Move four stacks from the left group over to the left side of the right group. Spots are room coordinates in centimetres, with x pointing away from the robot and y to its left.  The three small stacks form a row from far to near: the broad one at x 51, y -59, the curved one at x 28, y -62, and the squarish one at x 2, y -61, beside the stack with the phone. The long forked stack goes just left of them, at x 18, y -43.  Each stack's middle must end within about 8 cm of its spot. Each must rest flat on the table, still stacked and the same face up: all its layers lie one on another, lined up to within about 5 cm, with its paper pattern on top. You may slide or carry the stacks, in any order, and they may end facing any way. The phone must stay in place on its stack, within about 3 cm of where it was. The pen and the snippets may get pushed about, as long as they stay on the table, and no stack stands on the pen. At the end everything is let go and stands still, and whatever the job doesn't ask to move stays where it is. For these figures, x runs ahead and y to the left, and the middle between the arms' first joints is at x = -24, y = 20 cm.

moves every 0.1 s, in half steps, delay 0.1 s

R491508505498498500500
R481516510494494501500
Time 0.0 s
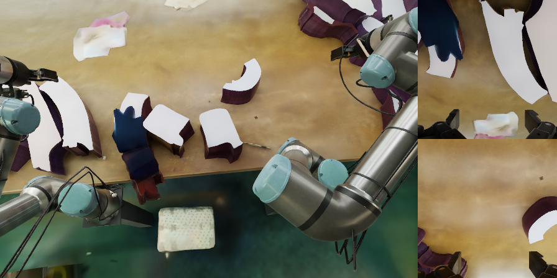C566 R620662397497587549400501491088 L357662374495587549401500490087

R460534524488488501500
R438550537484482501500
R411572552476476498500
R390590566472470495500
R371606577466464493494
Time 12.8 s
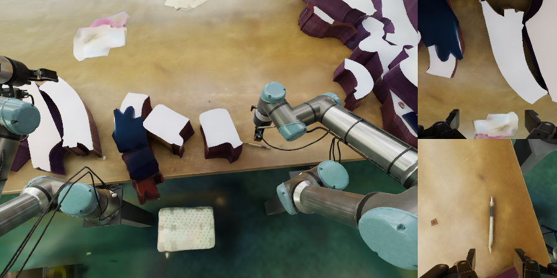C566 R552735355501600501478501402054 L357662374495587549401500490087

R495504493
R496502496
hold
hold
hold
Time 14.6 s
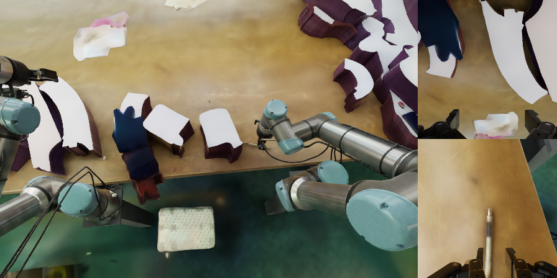C566 R559759352501600501478501402032 L357662374495587549401500490087

R502566498
R502544500500500500468
R502528500500500500468
R502514500500500500468
R502506500
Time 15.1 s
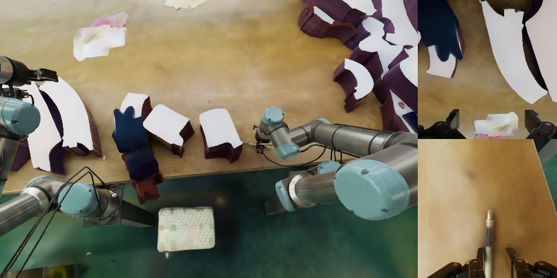C566 R560766351501600501478501402019 L357662374495587549401500490087

R500504500500500500481
R500502502500500500491
R500502500500500500491
R500502500498500500491
hold
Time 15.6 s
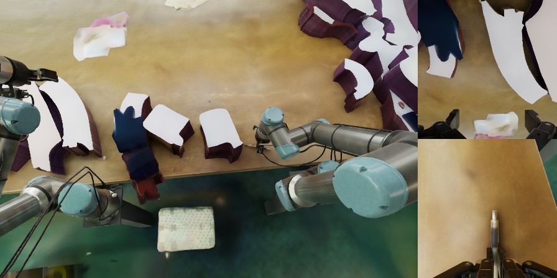C566 R560767352500600501478501402009 L357662374495587549401500490087

hold
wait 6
R499498514
R495496528500498500491
R489494555500494500491
R483494581500492500491
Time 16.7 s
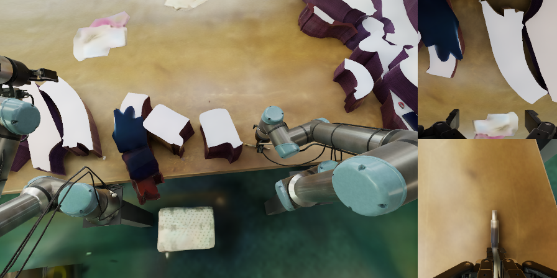C566 R559766353501600500479500402009 L357662374495587549401500490087

R473494618502488500491
R466494650502484500491
R458496679502482500491
R454498701500478500491
R447498712500478500491
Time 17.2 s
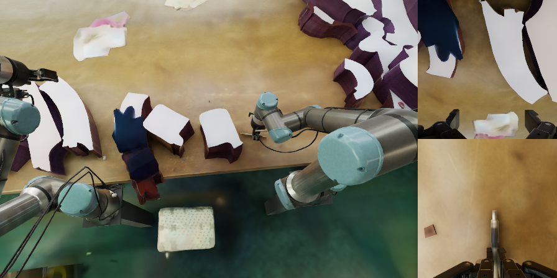C566 R555766373500600500486501401009 L357662374495587549401500490087

R440500718500476500491
R432500719500476500491
R424500718500476500491
R416500717500476500491
R408500715500476500491
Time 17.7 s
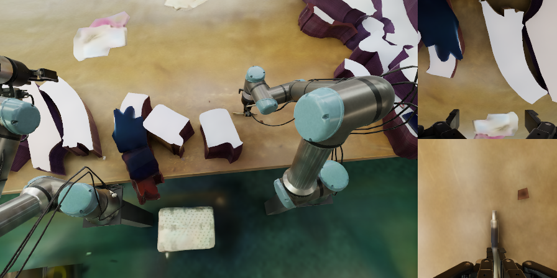C566 R546766403500600500497500400009 L357662374495587549401500490087

R399500710500474500491
R393500705500474500491
R387500701500474500491
R384500698500474500491
R384500696500476500491
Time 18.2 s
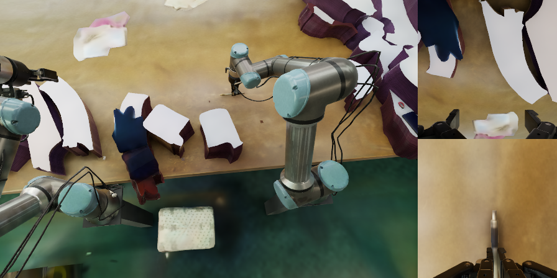C566 R530766437500600500511500401009 L357662374495587549401500490087

R384500692500476500491
R394502675500478500491
R401504660500480500491
R420504625500484500491
R437504599500488500491
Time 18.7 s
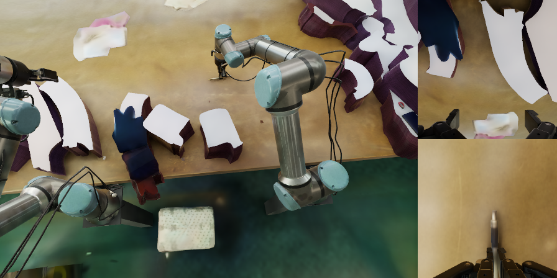C566 R514766464500600500523500403009 L357662374495587549401500490087

R458502564500492500523
R474502540500494500523
R486500521500496500523
R493500509500498500523
R496498504500498500514
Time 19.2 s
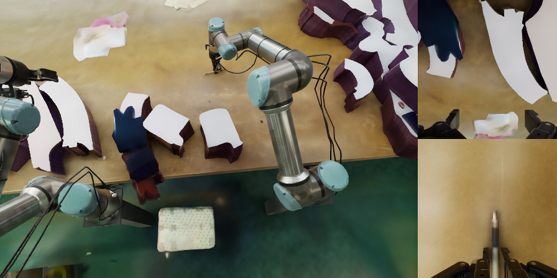C566 R509767472500600500526500403032 L357662374495587549401500490087

hold
hold
hold
hold
hold
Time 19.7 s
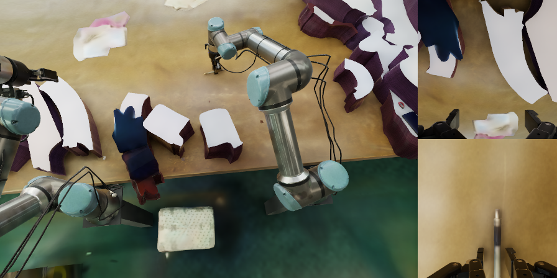C566 R508767472500600500527500404032 L357662374495587549401500490087

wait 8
R500484502
R500470502
R500432502
R500400502
R500356502
R500320500
R493308463
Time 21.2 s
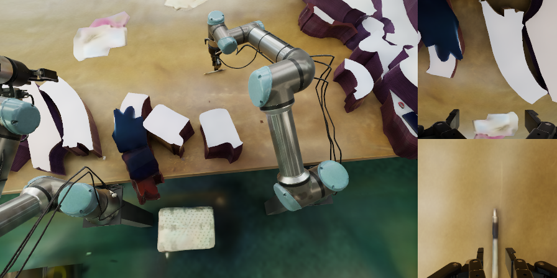C566 R508753472500600500527500404032 L357662374495587549401500490087

R489308427500502500500
R477354371500504500506
R467402326500504500506
R463446292500506500510
R458474271500506500510
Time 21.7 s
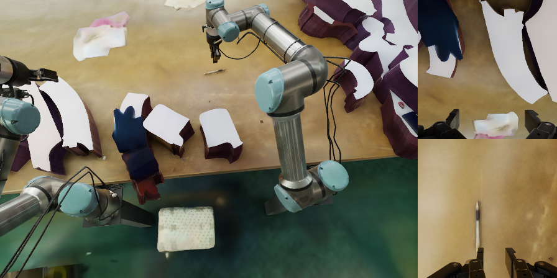C566 R505731456500600500525500403037 L357662374495587549401500490087

R457488261500506500509
R458496257500506500508
R458500255500506500509
R458502255500504500508
R458502255500504500509
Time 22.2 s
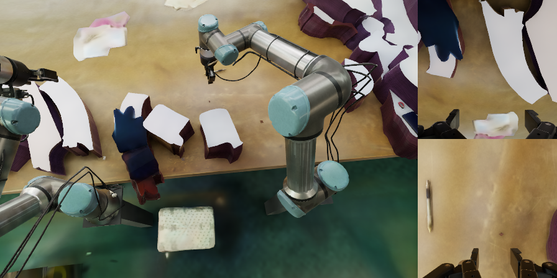C566 R499729421500600500522500402046 L357662374495587549401500490087

R458502255500504500508
R458504255500506500509
R458506255500506500508
R457514259500506500508
R459520263500506500507
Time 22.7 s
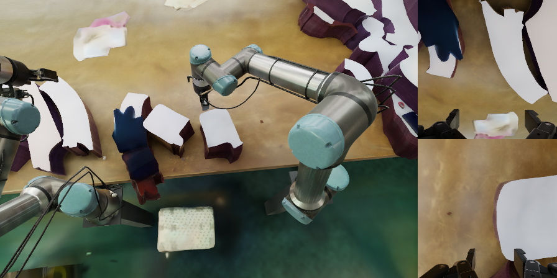C566 R492730384500600500520500402058 L357662374495587549401500490087

R463528288500504500507
R467534310500504500506
R475534351
R480530384
R487520425
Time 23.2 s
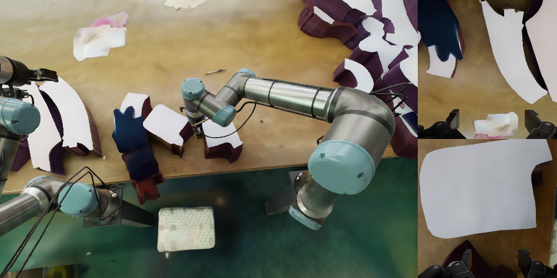C566 R487734355500600500517500402064 L357662374495587549401500490087

R492512455
R496506476
R497504488
R499502494
hold
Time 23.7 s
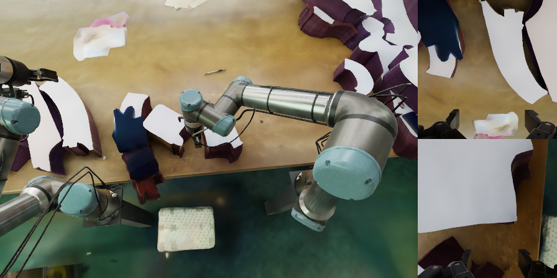C566 R486736350500600500517500401064 L357662374495587549401500490087

hold
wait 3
R500514502
R498530504
R498562504
R498592504500498500500
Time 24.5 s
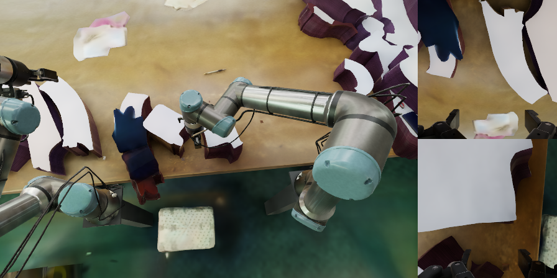C566 R485738349500600500517500401064 L357662374495587549401500490087

R498610502
R500620502
R512602503501498494500
R524582504503498488500
R537552507504500480500
